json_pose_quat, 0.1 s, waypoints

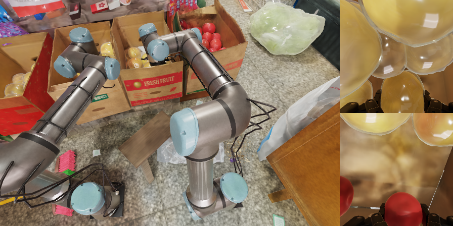R 515 -45 55, -22 -21 -95, 31 -94 13, 56. L 510 268 79, -2 1 -100, 2 -100 -2, 65. Camera -107 -39 795, 52 -2 -85, -7 -100 -2
{"right": {"position": [0.515, -0.045, 0.055], "rotation": [0.087, 0.977, 0.149, -0.128], "gripper": 0.056}, "left": {"position": [0.510, 0.268, 0.079], "rotation": [0.008, -1.000, -0.009, 0.008], "gripper": 0.065}}

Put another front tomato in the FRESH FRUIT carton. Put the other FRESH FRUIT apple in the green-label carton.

{"right": {"position": [0.515, -0.046, 0.048], "rotation": [0.088, 0.978, 0.144, -0.123], "gripper": 0.055}, "left": {"position": [0.509, 0.268, 0.072], "rotation": [0.007, -1.000, -0.011, 0.007], "gripper": 0.025}}
